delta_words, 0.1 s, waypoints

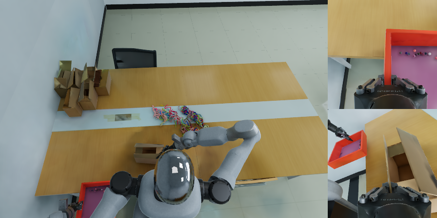R -24 1283 401, -73 65 -21, 7 37 93, 7. L -524 1381 129, 0 91 41, 99 -5 11, 14. Camera 1455, 2 85 53, 100 -2 0

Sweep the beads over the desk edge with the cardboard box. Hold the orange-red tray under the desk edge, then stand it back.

R right 42 up 1 away 53 cw 3 close 7 L left 40 up 2 away 88 tipaway 1 tipleft 1 close 14
